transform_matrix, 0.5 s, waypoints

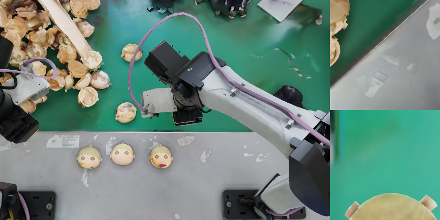R 230 -101 73, 11 -3 -99, 98 15 10, 48. L 181 269 129, 0 0 -100, -67 -75 0, 68. Camera -7 -8 849, 28 -6 -96, -1 -100 6
right matrix: -0.145 0.983 0.111 0.230 0.988 0.150 -0.035 -0.101 -0.051 0.105 -0.993 0.073; gripper: 0.048
left matrix: 0.745 -0.667 -0.004 0.181 -0.667 -0.745 0.003 0.269 -0.005 0.000 -1.000 0.129; gripper: 0.068

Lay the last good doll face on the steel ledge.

right matrix: 0.479 0.867 0.137 0.149 0.862 -0.494 0.111 -0.121 0.164 0.065 -0.984 0.074; gripper: 0.038
left matrix: 0.744 -0.668 -0.003 0.181 -0.668 -0.744 0.003 0.269 -0.004 -0.001 -1.000 0.129; gripper: 0.070
